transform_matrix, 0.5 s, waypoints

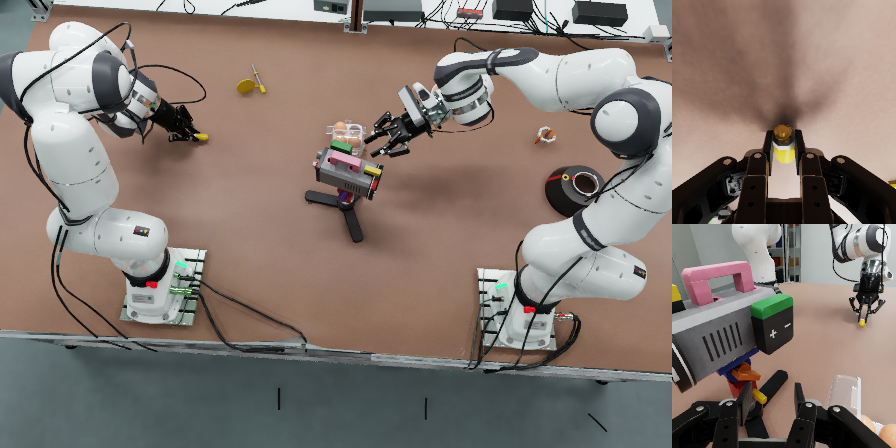R 359 -63 185, -39 83 -40, 91 40 -6, 46. L 462 510 24, 0 -49 -87, 100 -2 1, 22. Camera -302 10 1276, 36 1 -93, 6 -100 1
right matrix: -0.114 0.914 -0.389 0.359 0.392 0.401 0.828 -0.063 0.913 -0.058 -0.404 0.185; gripper: 0.046
left matrix: 0.026 1.000 0.001 0.462 0.869 -0.022 -0.495 0.510 -0.494 0.014 -0.869 0.024; gripper: 0.022

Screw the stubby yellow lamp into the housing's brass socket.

right matrix: 0.485 0.861 -0.153 0.411 0.296 0.003 0.955 -0.101 0.823 -0.509 -0.253 0.313
left matrix: 0.148 0.987 0.063 0.464 0.851 -0.094 -0.516 0.373 -0.503 0.130 -0.854 0.188; gripper: 0.000
